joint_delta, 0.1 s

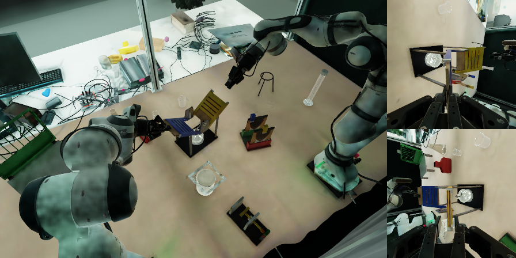R joints -8 12 19 -115 57 112 -31, 531 -230 292, -14 81 -57, 11 -56 -82, 29. L joints -47 2 23 -134 -79 128 29, 458 156 264, -2 -84 -54, 11 -54 84, 6. Camera -189 381 1154, 52 -29 -80, -49 -87 0

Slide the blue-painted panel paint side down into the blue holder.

R500500500500500500500501 L494504500502493513504494
